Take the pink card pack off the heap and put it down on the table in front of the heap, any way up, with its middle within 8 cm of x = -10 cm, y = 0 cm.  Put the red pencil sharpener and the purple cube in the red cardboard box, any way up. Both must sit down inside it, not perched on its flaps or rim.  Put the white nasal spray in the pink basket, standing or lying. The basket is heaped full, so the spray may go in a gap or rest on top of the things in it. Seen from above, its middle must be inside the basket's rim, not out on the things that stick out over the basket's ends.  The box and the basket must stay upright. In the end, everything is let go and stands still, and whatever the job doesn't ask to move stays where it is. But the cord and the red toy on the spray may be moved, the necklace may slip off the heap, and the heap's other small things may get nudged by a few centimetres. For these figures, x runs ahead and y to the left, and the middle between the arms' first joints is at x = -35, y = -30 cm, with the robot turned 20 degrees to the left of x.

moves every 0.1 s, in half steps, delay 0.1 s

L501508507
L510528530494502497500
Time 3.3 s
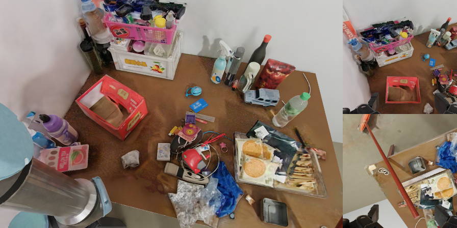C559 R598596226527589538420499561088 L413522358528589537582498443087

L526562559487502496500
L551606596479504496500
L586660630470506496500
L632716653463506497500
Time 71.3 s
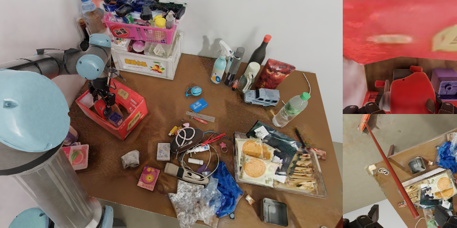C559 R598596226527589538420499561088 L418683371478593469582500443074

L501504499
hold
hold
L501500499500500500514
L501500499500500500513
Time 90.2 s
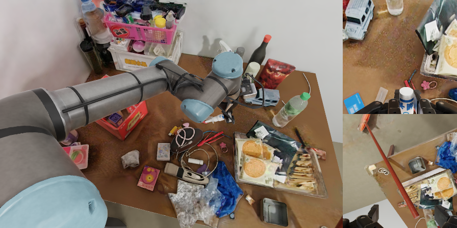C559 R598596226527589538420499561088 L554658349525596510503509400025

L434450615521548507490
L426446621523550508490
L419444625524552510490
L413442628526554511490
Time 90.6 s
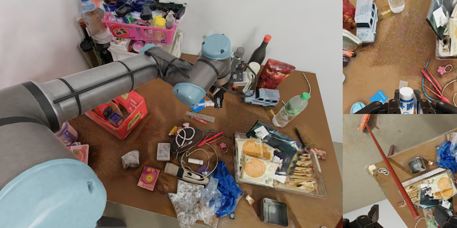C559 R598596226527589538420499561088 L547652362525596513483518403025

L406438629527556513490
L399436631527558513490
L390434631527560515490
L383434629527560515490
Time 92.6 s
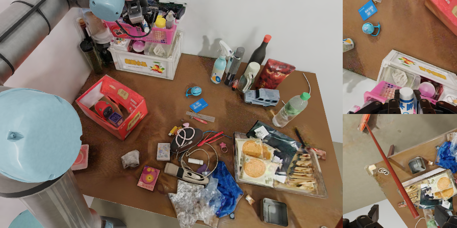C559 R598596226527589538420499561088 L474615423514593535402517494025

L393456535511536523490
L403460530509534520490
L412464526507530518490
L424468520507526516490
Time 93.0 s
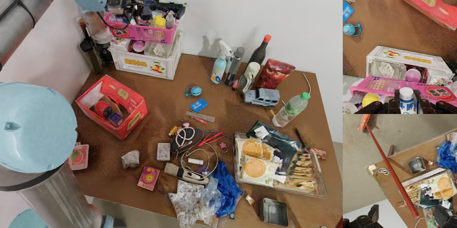C559 R598596226527589538420499561088 L459609428511592537401507511025

L436474516506522514490
L449478512504516510490
L463484509503512508490
L477490506501508504490
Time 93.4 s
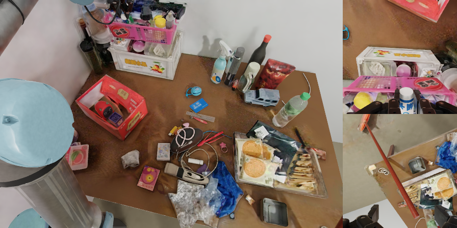C559 R598596226527589538420499561088 L453606430509592538402502519025

L486494503
L492498503
L496500501
hold
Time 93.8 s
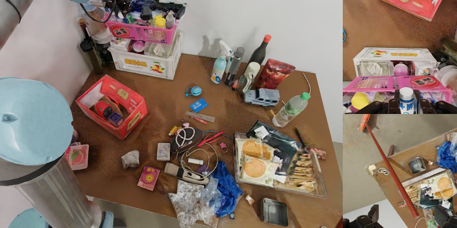C559 R598596226527589538420499561088 L451605430509592539402500522025

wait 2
L500504511
L503506523
L509510534
L509512537
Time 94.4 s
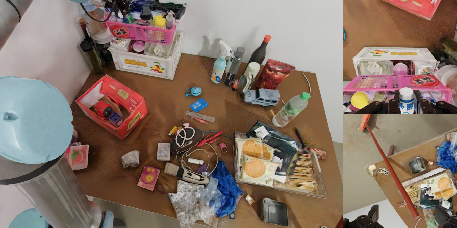C559 R598596226527589538420499561088 L451605432509592539402500522025

L512514540
L513514541
L513514544
L513514541
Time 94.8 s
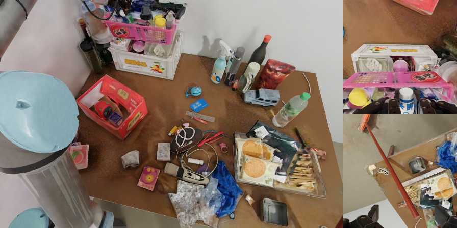C559 R598596226527589538420499561088 L452606437509592539403500522025

L513514541
L512514542
L513514544
L513514541
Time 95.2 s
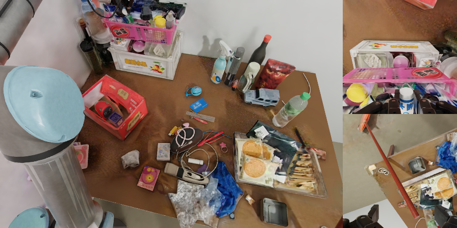C559 R598596226527589538420499561088 L453607442509592539403500522025

L513514541
L513514544
L513516544
L513514541
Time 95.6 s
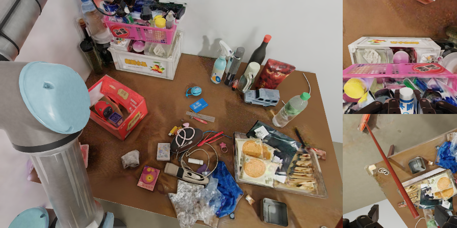C559 R598596226527589538420499561088 L455609447509592539403500522025

L513516541
L513516541
L513518541
L512518540500498500490
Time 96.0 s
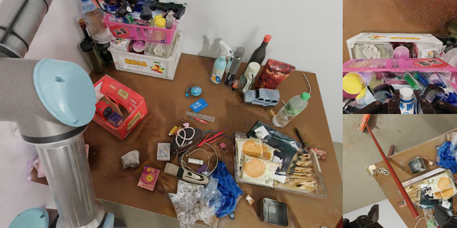C559 R598596226527589538420499561088 L456610451509592539403500522025

L510520535
L509522531
L509524528
L507524524
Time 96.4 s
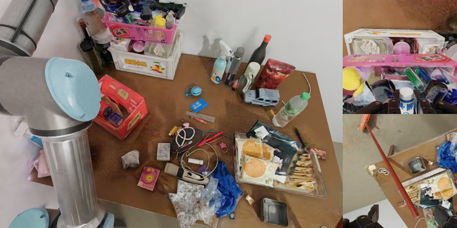C559 R598596226527589538420499561088 L457612455509592539402500522025

L507524521
L507522518
L507518516
L504518513
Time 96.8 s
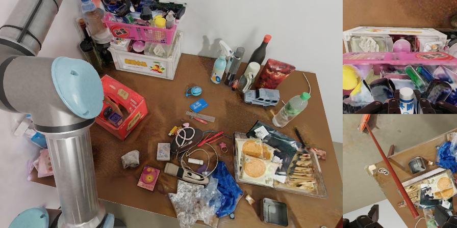C559 R598596226527589538420499561088 L458615458509592539402500522025

L504516510
L503516508
L503516506
L503516506
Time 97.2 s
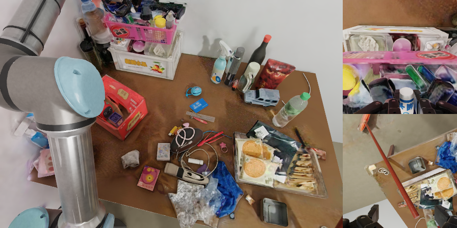C559 R598596226527589538420499561088 L458616459509592539402500522025

L503516506
L501518504
L503516503
L503516503
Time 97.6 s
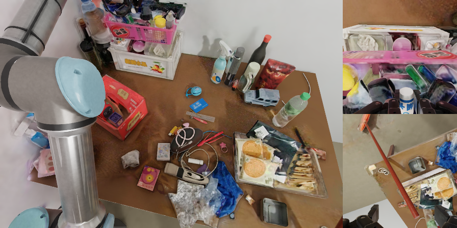C559 R598596226527589538420499561088 L458617460509592539402500522025

L503514503
L503514503
L503514503
L503514503
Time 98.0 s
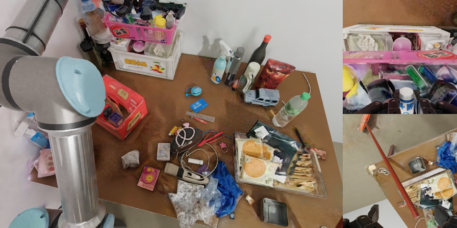C559 R598596226527589538420499561088 L458618460509592539402500522025

L501514501
L501514501
L501514501
L501516504
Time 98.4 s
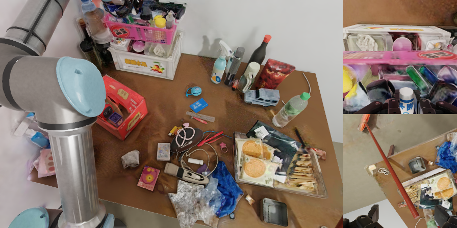C559 R598596226527589538420499561088 L459619460509592539402500522025

L503514503
L501512501
L501510501
L501508501
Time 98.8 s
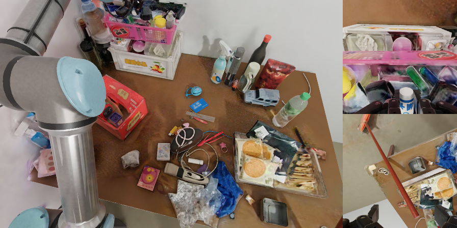C559 R598596226527589538420499561088 L459620460509592539402500522025

L501506501
L501506501
L501506501
L500504500
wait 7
L503502500500500500514
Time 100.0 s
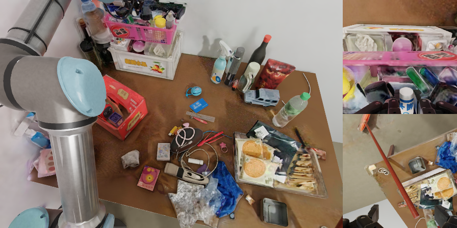C559 R598596226527589538420499561088 L458621461509592539402500521025

L503500500500500500511
L501498499500500500511
L500498500500500500511
L500486497501500501509
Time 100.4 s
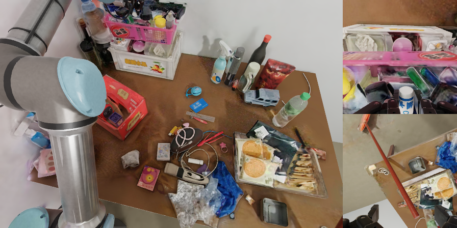C559 R598596226527589538420499561088 L459621460509592539402500521037

L500474494503500500500
L499464493506500500500
L499452490507500499500
L497446489508500497500
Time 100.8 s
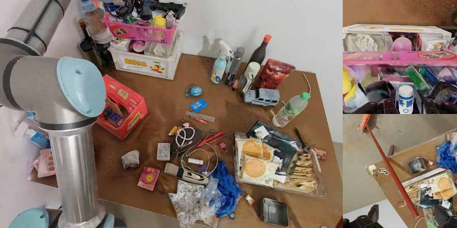C559 R598596226527589538420499561088 L459619460509591540402500521036

L497450489507500499500
L497448489507500499500
L497448489507500499500
L497448489508500497500
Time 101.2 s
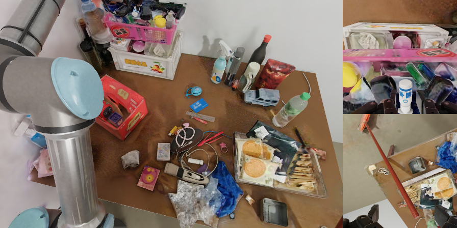C559 R598596226527589538420499561088 L459613459509590542402500521036

L496446487510500499500
L496446487510500499500
L496446487510500499500
L497458492507500499500
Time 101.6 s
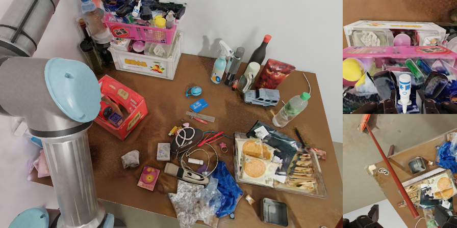C559 R598596226527589538420499561088 L458608458510589545402500521036

L497470494
L499480496
L499488499
L499490499
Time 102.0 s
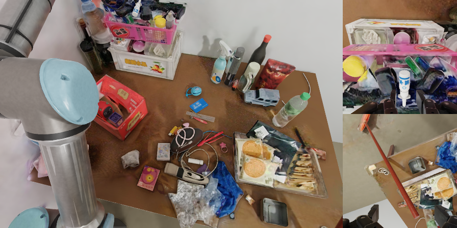C559 R598596226527589538420499561088 L458605457510588547402500521036

L499492499
L499492499
L499492499
L499494499
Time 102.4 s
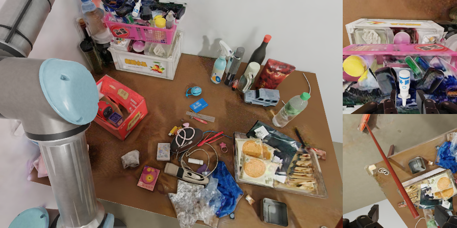C559 R598596226527589538420499561088 L458604457510588547402500521036

L499494499
L499494499
L499496499
hold
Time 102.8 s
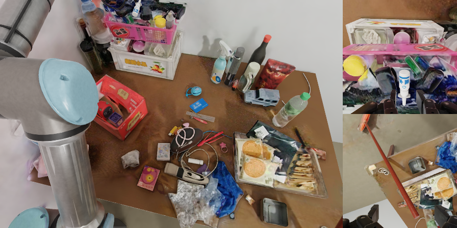C559 R598596226527589538420499561088 L458604457510587547402500521036

hold
hold
hold
hold
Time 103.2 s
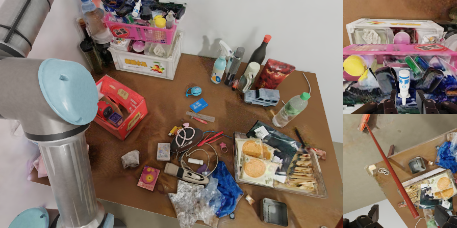C559 R598596226527589538420499561088 L458604456510587547402500521036

done
